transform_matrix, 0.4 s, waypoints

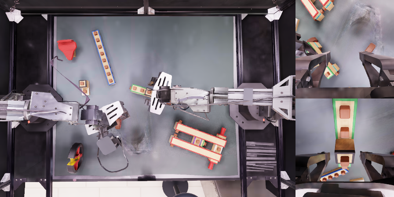R 59 -10 93, 11 35 -93, -96 29 0, 53. L -46 88 166, -14 -44 -89, -49 81 -32, 54. Camera 0 -1 846, 4 -1 -100, -1 -100 1
right matrix: -0.274 -0.956 0.107 0.059 -0.888 0.294 0.355 -0.010 -0.370 0.002 -0.929 0.093; gripper: 0.053
left matrix: -0.860 -0.490 -0.140 -0.046 -0.390 0.809 -0.440 0.088 0.329 -0.323 -0.887 0.166; gripper: 0.054

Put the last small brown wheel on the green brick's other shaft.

right gripper: 0.054
left matrix: -0.993 -0.030 -0.115 -0.055 0.021 0.909 -0.417 0.099 0.117 -0.417 -0.902 0.148
